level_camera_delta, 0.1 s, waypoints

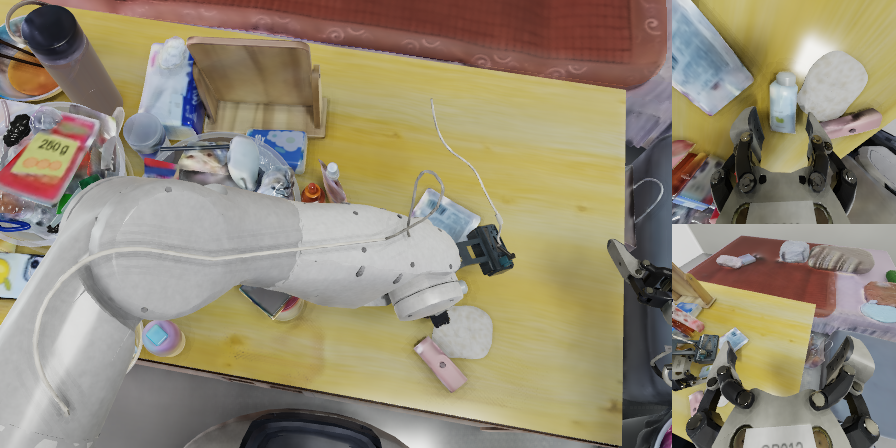R 388 653 220, -10 29 95, 99 -1 10, 126. L 145 864 190, 24 97 9, 36 0 -93, 61. Camera 890, 0 94 33, 100 0 0

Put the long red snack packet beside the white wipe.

L500490500500501500472
